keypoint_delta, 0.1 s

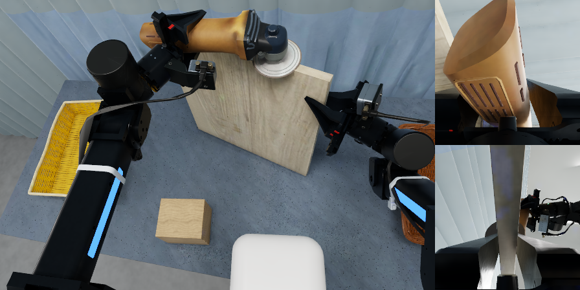R 95 522 347, -81 -33 48, -50 -3 -87, 17. L -98 396 436, 66 1 75, 9 -99 -7, 49. Camera 881, -15 88 44, 99 17 0

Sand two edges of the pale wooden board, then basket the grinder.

R495497499490498482507500511 L569499465530541465539455460
